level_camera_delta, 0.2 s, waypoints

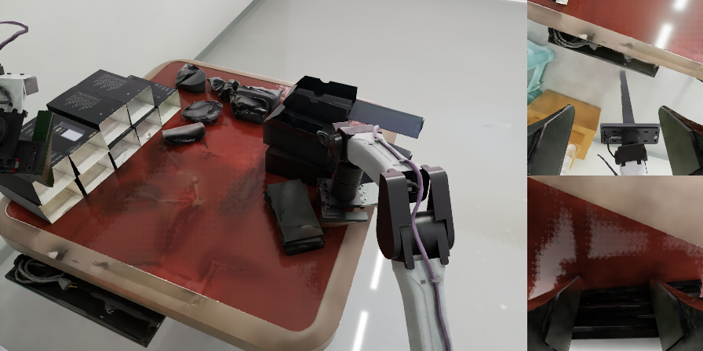R 141 758 615, -3 100 4, 0 4 -100, 70. L -388 461 455, 3 88 47, 100 0 -8, 87. Camera 772, 0 71 70, 100 0 0

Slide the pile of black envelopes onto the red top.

R499500499500500500505
